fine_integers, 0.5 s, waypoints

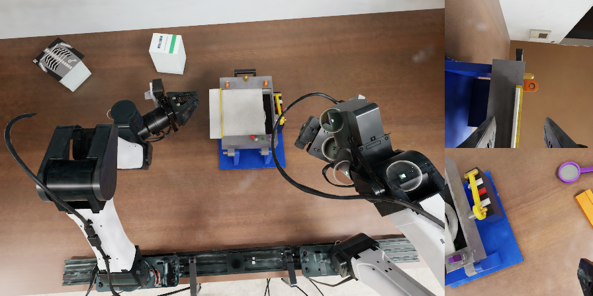R 261 -195 214, 56 -2 -83, -41 -88 -25, 93. L 424 88 121, 50 -87 -5, 7 -2 100, 34. Camera 61 30 791, 31 -1 -95, -7 -100 -1
26129,-19464,21390,-27978,7219,-8738,9280,42382,8817,12135,15719,4580,3675,3447

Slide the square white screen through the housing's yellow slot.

26527,-27032,23551,-29827,4965,-6960,9266,41262,9497,15702,18192,3601,4143,3564
